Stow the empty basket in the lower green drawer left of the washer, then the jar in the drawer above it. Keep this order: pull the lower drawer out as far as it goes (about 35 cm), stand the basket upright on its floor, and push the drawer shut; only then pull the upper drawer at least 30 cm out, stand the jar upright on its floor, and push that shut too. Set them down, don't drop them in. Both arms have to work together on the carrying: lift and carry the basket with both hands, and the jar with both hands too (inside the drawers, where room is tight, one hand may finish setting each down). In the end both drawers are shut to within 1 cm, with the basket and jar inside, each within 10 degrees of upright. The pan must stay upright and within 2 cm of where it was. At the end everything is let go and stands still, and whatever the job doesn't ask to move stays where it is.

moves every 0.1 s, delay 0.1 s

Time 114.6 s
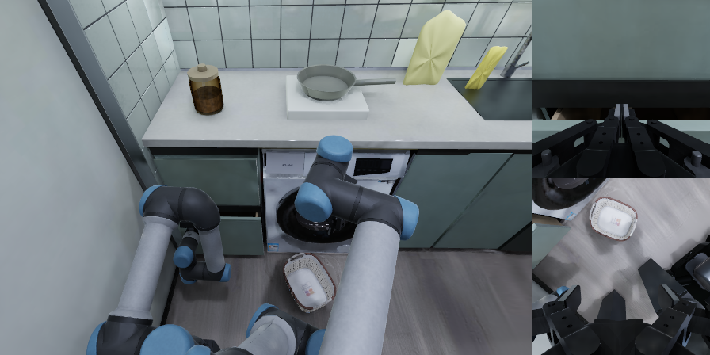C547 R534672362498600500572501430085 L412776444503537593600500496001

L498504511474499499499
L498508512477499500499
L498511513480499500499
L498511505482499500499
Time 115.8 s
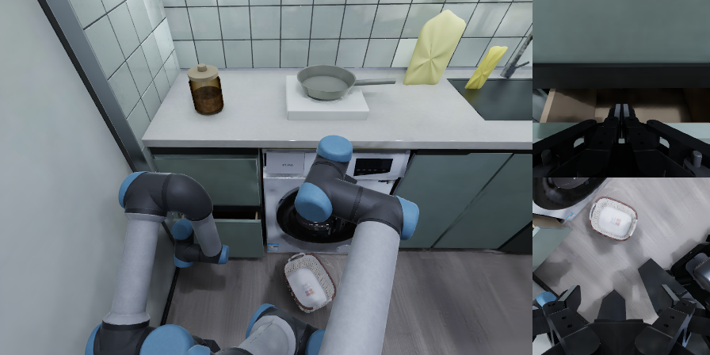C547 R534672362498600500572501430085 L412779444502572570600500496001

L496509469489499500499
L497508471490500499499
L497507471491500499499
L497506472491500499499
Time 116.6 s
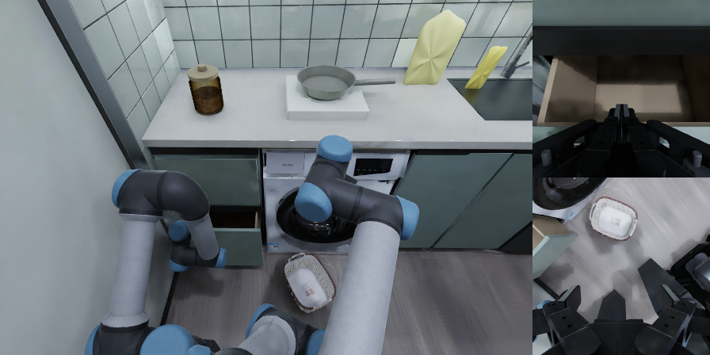C547 R534672362498600500572501430085 L411781432502580559600500496001

L496504470491499500499
L496503472491499500499
L496503473491499500499
L496503472491500500499
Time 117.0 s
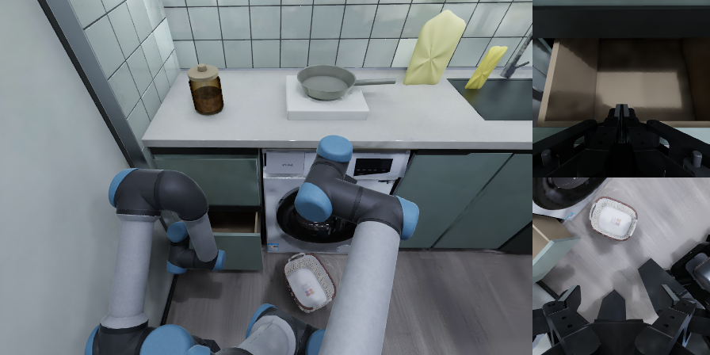C547 R534672362498600500572501430085 L411782426502584554600500497001

L496502472491500500499
L496502471491500500499
L495502471491499500499
L495502471492499500499
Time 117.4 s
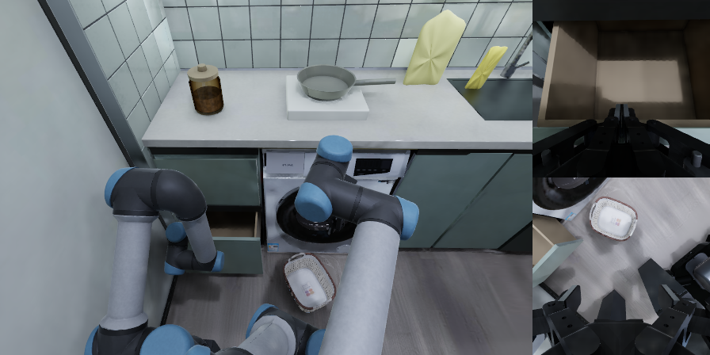C547 R534672362498600500572501430085 L410782420502588548600500496001

L495502471492499500499
L496501473493499500499
L496501473492499500499
L496501473492499500499
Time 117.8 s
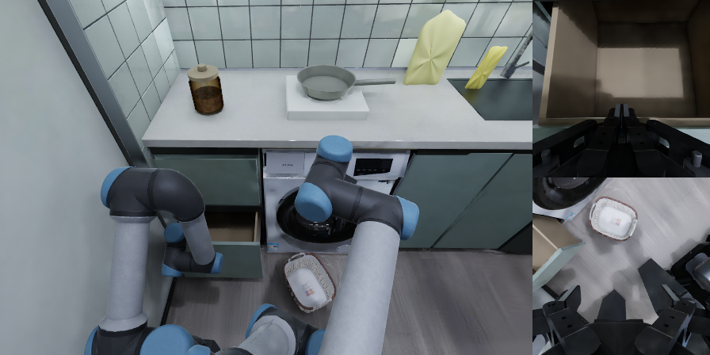C547 R534672362498600500572501430085 L410783414501590543600500496001

L496501473492499500499
L496501472492499500499
L496501472492499500499
L496501471492499500499
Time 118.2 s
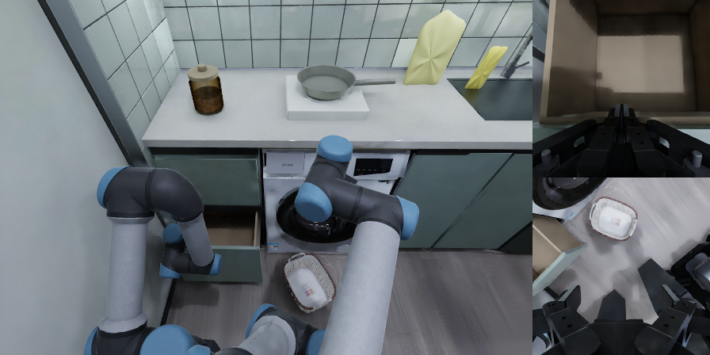C547 R534672362498600500572501430085 L409783409501593537600501496001

L496501471491499500499
L496500473492499500499
L496500474492499500499
L496500473492499499499
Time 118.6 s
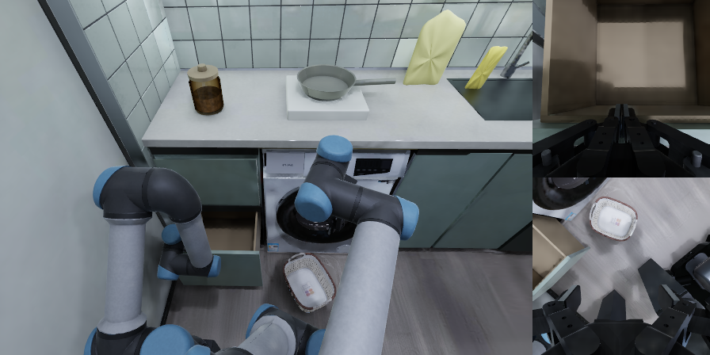C547 R534672362498600500572501430085 L409783403501595531600501496001

L496500473492499499499
L496501472492499499499
L496501472492500500499
L496501471492500500499
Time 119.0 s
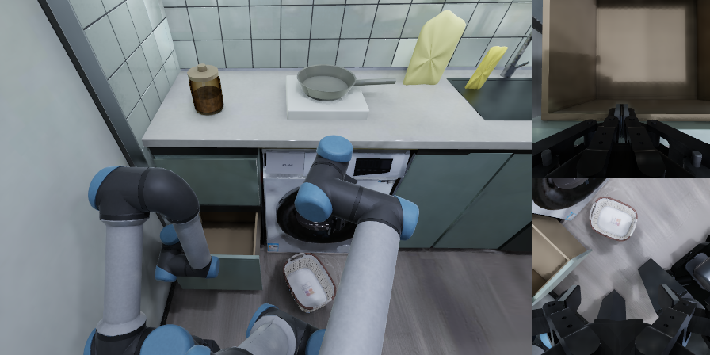C547 R534672362498600500572501430085 L408784397501597525600500497001

L496500472492500500499
L496500473492499500499
L497500475493499500499
L497500477493499500499
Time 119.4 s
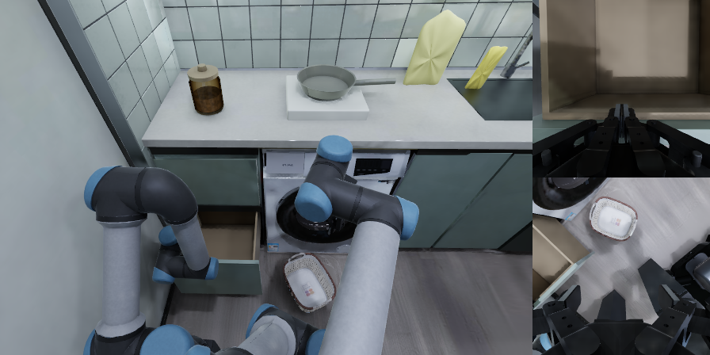C547 R534672362498600500572501430085 L407784391501598519600500496001

L497500478494499500499
L497500480494499500499
L497500481495499500499
L497500483495499500499
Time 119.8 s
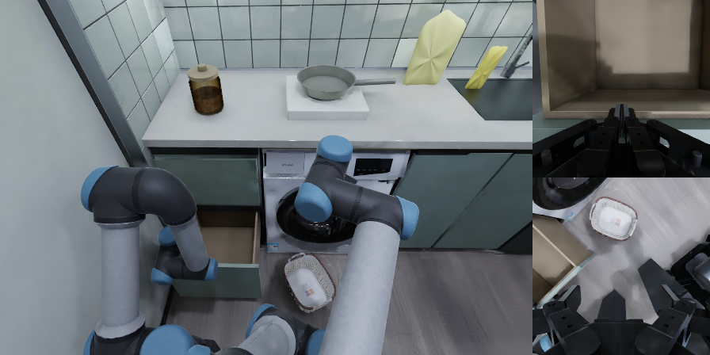C547 R534672362498600500572501430085 L407784387500599514600500496001

L497500484496499500499
L497500485496500500499
L498500486496500500499
L498499487497500500499
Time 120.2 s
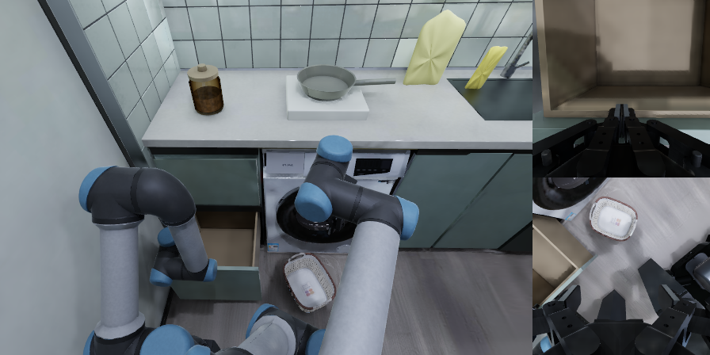C547 R534672362498600500572501430085 L407784384500599511600500496001

L498499488497499500499
L498499489
L498499490497499500499
L498499491
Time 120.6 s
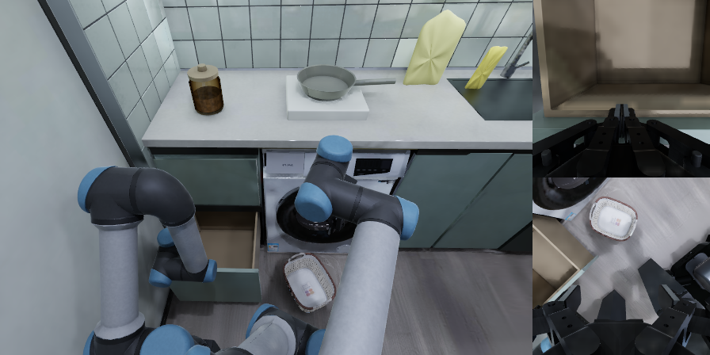C547 R534672362498600500572501430085 L406784381500600509600500496001

L498500491
L498500492
L498500492
L498499492498499500499
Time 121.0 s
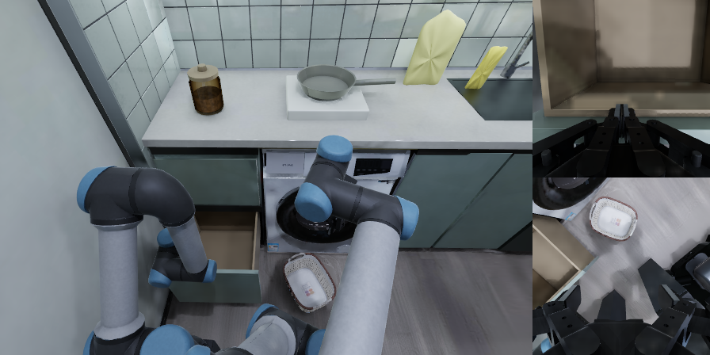C547 R534672362498600500572501430085 L406784380500600507600500496001

L498499492
L498499492
L498499492498499500499
L498499493
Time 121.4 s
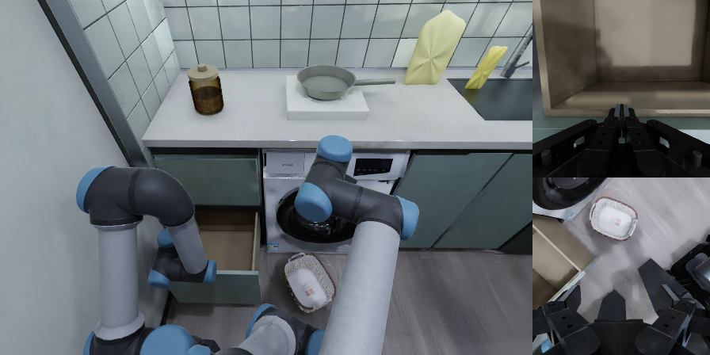C547 R534672362498600500572501430085 L406784379500600506600500496001

L498500493
L498500493498500500499
L498500493
L498499494
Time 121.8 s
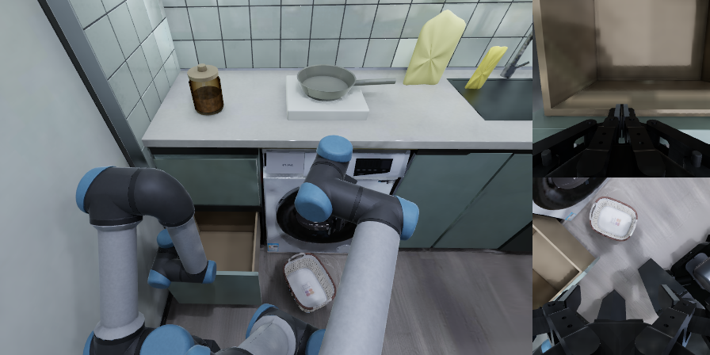C547 R534672362498600500572501430085 L406784378500600506600501496001

L498499495
L498499495
L498499496
L498499496
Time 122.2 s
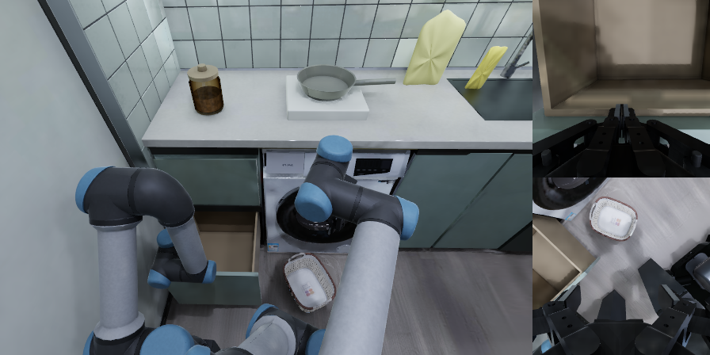C547 R534672362498600500572501430085 L406784378500600505600501496001

L498499497
L498499498
L499500499
hold
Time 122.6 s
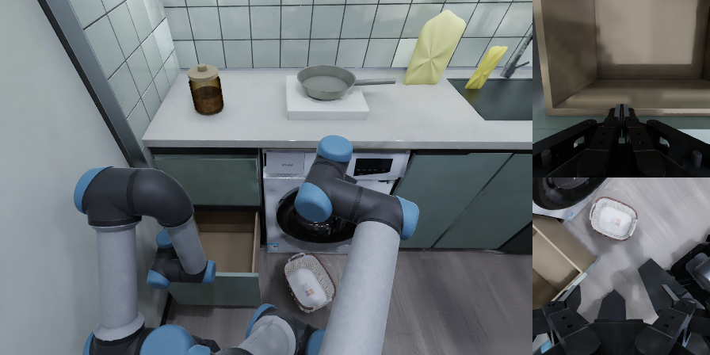C547 R534672362498600500572501430085 L405784377500600504600501496001

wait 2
L501500499
L501500498
L501500497
L500500498
L500500498
L501500498
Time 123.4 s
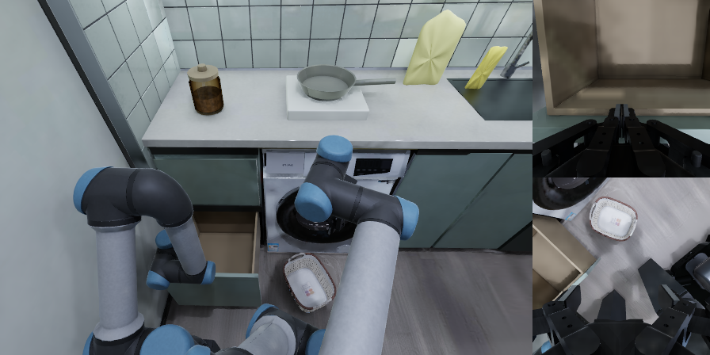C547 R534672362498600500572501430085 L405784376500600504600501496001

L501500497
L501500498
L501501497
L501501497
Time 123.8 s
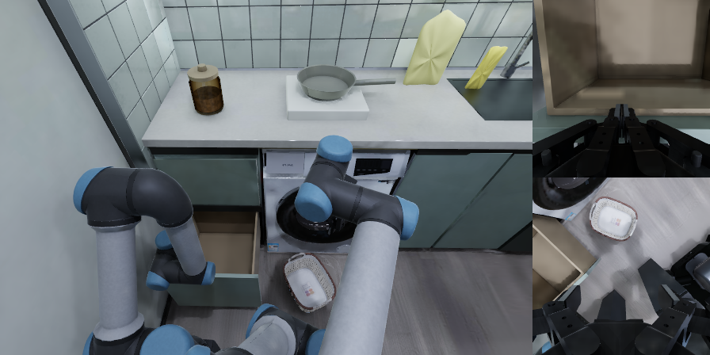C547 R534672362498600500572501430085 L405784375500600504600501496001

L501501497
L501501497
L501501497
L501501497
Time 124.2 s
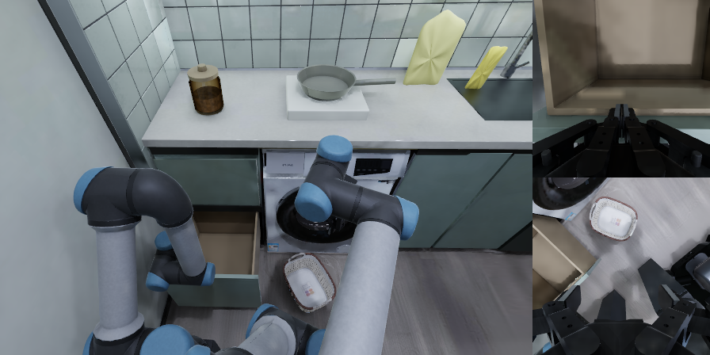C547 R534672362498600500572501430085 L405784375500600504600500496001

L501501496
L500500500
hold
L500500501
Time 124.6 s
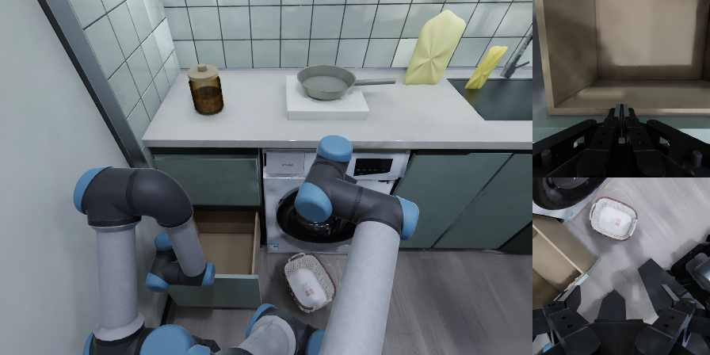C547 R534672362498600500572501430085 L405784375500600505600500496001

hold
hold
hold
hold
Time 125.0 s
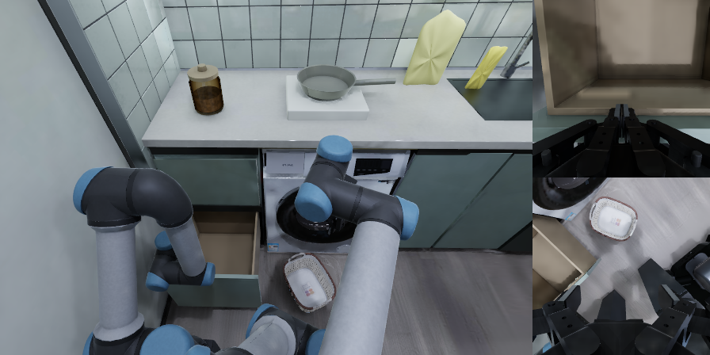C547 R534672362498600500572501430085 L405784375500600504600501496001

hold
R501501502
R505505508500498500500
R511511518500497500500
R518520530501494500500
R526530542501492500500
R534541553501489500500
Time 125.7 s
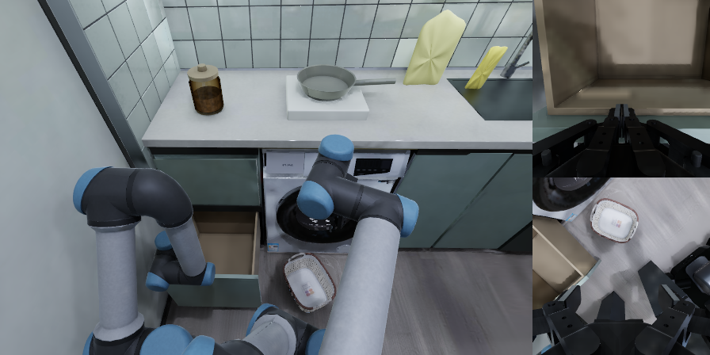C547 R537674366498600501573502432085 L405784375500600504600501496001

R541553562501487500500
R548566568501485500500
R554579571501483500500
R558593572501481500500
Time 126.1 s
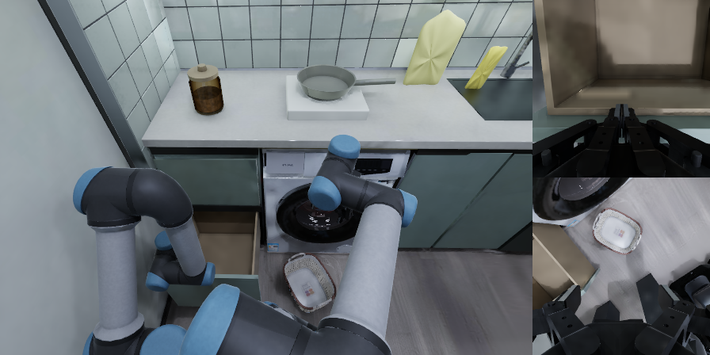C547 R547685380499600501580502440085 L405784375500600504600501496001

R545576554501485500500
R547586551501484500500
R548597547501482500500
R553614546501480499500
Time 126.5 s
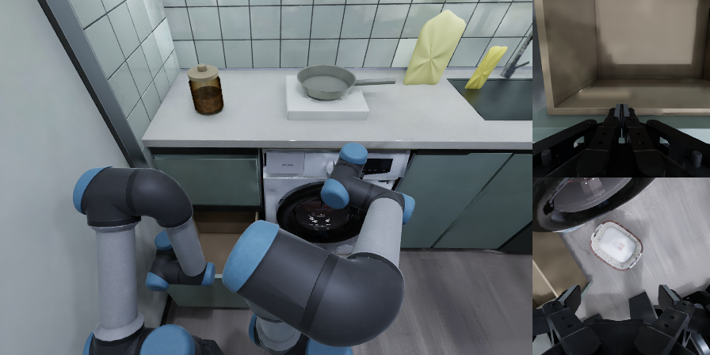C547 R559705395499600502588502452085 L405784375500600504600501496001

R542594534501484499500
R542605529501482499500
R541616522501481499500
R532594514501485500500
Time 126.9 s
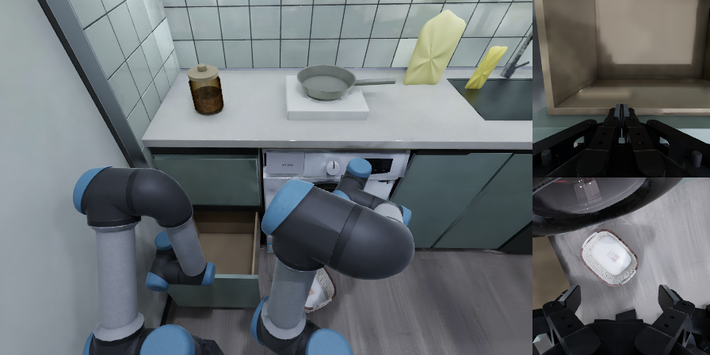C547 R571729404499600503594502466085 L405784375500600504600501496001

R532607509501483500500
R530617501501482499500
R529631493502479499500
R522606491501483499500
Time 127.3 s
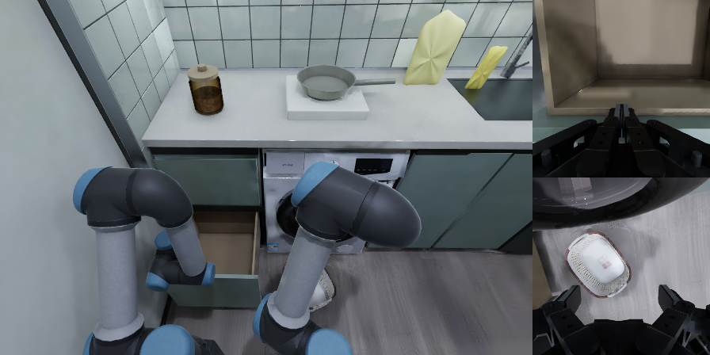C547 R580755407499600504598502480085 L405784375500600504600501496001

R517610483501482499500
R512611475501482499500
R507617467501480499500
R502620459501479499500
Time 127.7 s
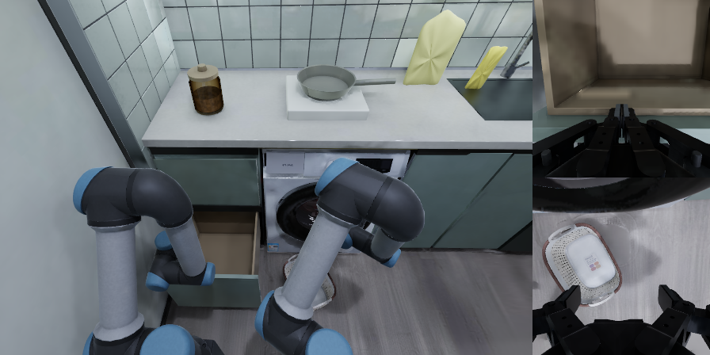C547 R584782404500600505600501496085 L405784375500600504600501496001

R496616453501479498500
R491607449501480498500
R486596448501482498500
R483584450501484499500
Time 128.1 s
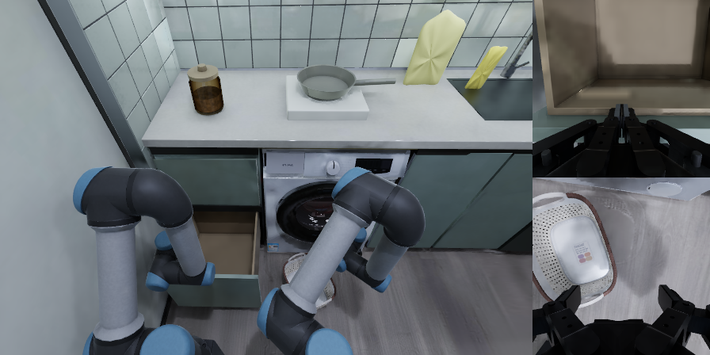C547 R584810394500600506599499513085 L405784375500600504600501496001

R482571453501486499500
R482557459501488499500
R484544466500490499500
R488531474500493500500
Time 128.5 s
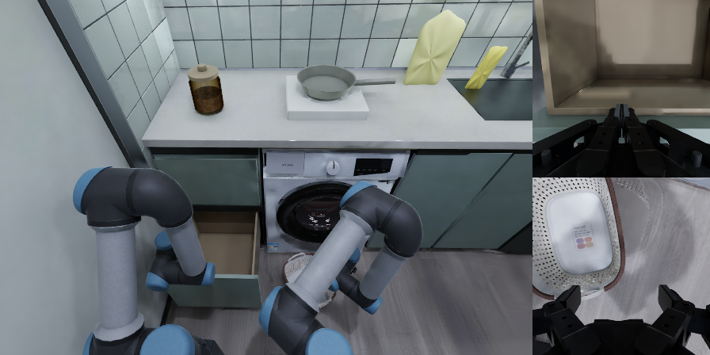C547 R580828384501600507597497525085 L405784375500600504600501496001

R492520483500496500500
R495512489
R497506493
R498503496
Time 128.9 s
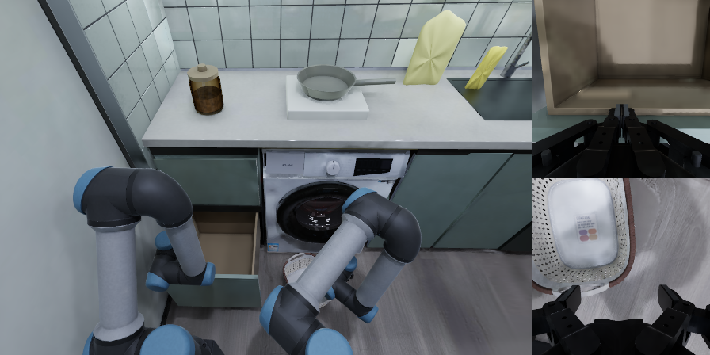C547 R578834379501600508595497530085 L405784375500600504600501496001

R498502497
R498501497
R499501498
R499501498
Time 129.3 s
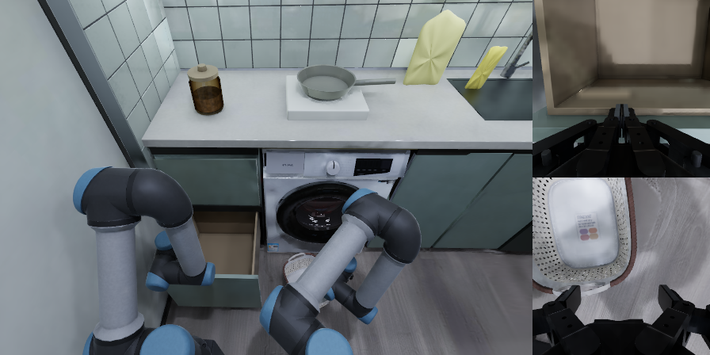C547 R577834379501600508595497530085 L405784375500600504600501496001

hold
hold
hold
hold
L501478504501500500540
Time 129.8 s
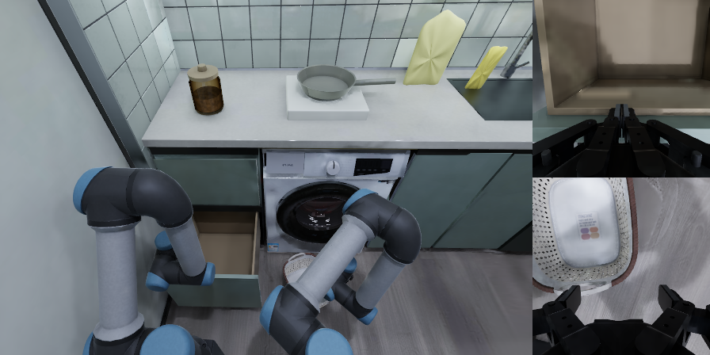C547 R577835378501600508595497530085 L405784375500600504600501496001

L501457506501500500540
L512442506500503500540
L524434505500507500540
L541435502499512500540
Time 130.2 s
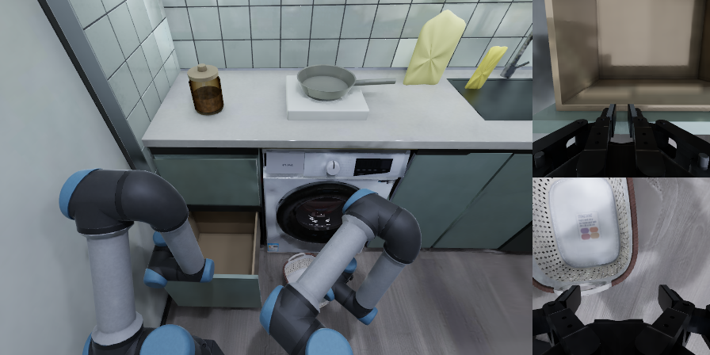C547 R577835378501600508595497530085 L406776376500600504600500496022

L556439499499516500525
L566443496499519500514
L572446494499520500514
L575447493499521500500
